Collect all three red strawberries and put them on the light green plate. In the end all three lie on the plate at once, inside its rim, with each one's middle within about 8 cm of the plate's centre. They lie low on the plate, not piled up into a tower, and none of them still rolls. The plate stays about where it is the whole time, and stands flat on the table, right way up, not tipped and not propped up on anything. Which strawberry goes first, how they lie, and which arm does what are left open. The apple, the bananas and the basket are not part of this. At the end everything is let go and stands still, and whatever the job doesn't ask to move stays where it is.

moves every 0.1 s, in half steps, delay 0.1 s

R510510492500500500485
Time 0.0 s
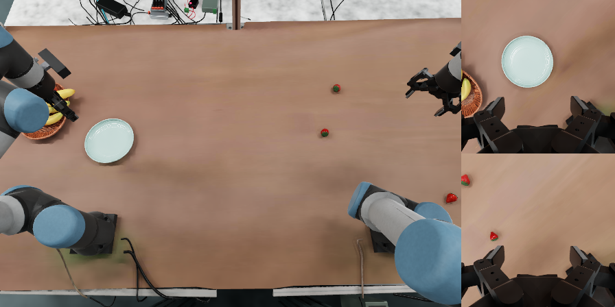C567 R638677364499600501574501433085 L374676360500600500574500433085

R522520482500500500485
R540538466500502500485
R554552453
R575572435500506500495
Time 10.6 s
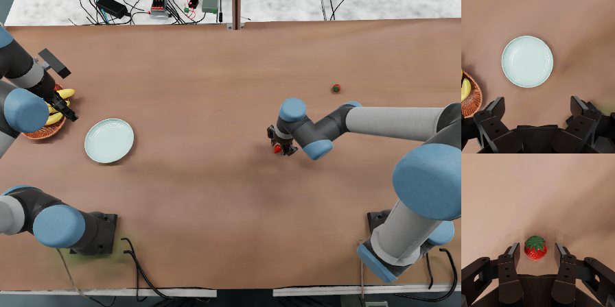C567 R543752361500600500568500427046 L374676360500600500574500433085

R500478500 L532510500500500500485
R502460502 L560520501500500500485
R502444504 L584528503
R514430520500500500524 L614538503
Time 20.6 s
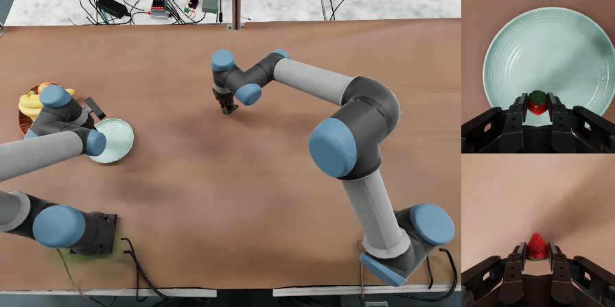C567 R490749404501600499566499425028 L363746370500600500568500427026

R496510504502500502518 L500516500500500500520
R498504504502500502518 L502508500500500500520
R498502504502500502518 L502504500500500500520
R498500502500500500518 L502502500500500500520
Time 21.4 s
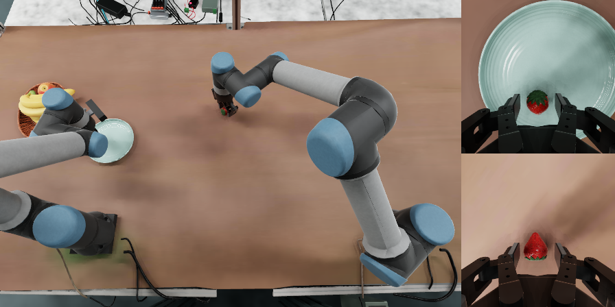C567 R490751404500600500566500425046 L363749370500600500568500427046

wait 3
R500486500 L500482500
R500474498 L502466500
R508450496 L516442504500500500524
R514428494 L532422510500500500524
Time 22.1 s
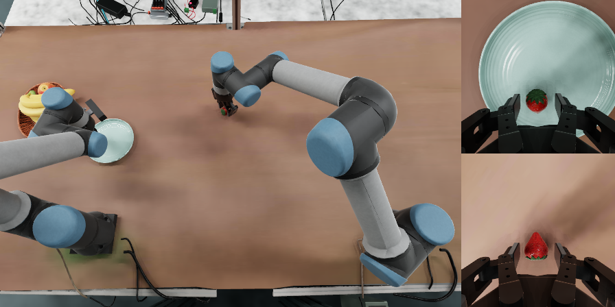C567 R490751404500600499566499425046 L363748370500600500568500427046

R542414490500496500524 L572420523500500500524
R572408485500492500524 L606422531500500500524
R610420477500486500524 L648438544500502500510
R642432469500480502524 L677452552
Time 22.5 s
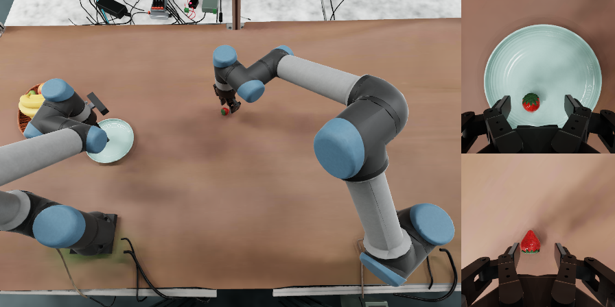C567 R494742403501600499568499426051 L370739372500600499568500427070

R664450464502474502513 L699468556
R678464460502472502500 L713480560
R684476458502470502500 L719488560
R688484458502468500500 L723494560
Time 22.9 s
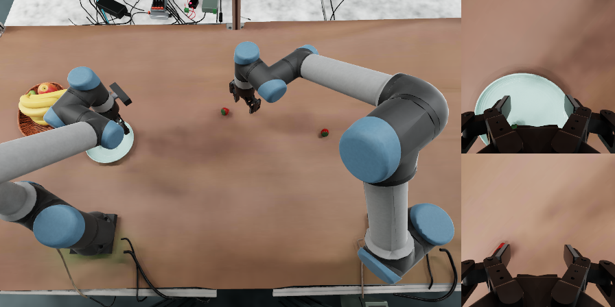C567 R512736399500600499574499433070 L393734378499600499568500426070

R688490456502468500500 L725498560
R690492456500468500500 L725500560500502498500
R690494456500468500500 L727500560
R690494456500468500500 L727500560
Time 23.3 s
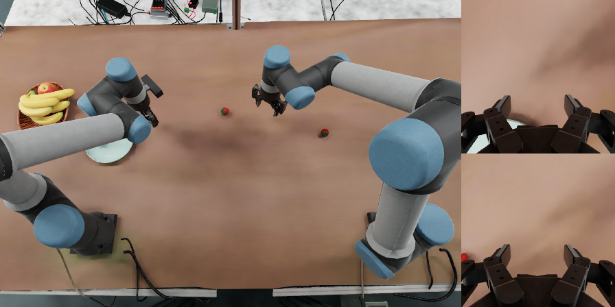C567 R534735394500600499583499444070 L419734386500600500567500426070

R690496456502468500500 L727502560
R690496456502468502500 L725502560
R690500456502468502500 L725504560
R688502454502468502500 L725504560500502500500
